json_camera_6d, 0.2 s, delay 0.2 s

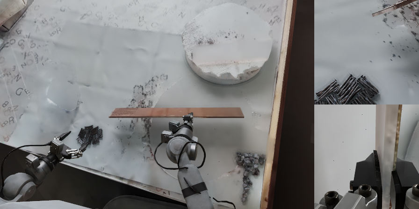R 161 47 1062, 31 -41 86, -7 -91 -40, 10. L -339 141 1013, 48 -49 73, 87 40 -30, 100. Camera 1119, -16 -36 -92
{"right": {"position": [0.161, 0.047, 1.062], "rotation": [-0.949, -0.062, 0.308, -0.071, -0.912, -0.404], "gripper": 0.010}, "left": {"position": [-0.339, 0.141, 1.013], "rotation": [0.144, -0.779, -0.610, 0.867, 0.396, -0.302], "gripper": 0.100}}

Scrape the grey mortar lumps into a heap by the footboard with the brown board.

{"right": {"position": [0.138, 0.019, 1.096], "rotation": [-0.955, -0.060, 0.291, -0.098, -0.862, -0.498], "gripper": 0.000}, "left": {"position": [-0.339, 0.141, 1.013], "rotation": [0.144, -0.779, -0.610, 0.867, 0.396, -0.302], "gripper": 0.100}}
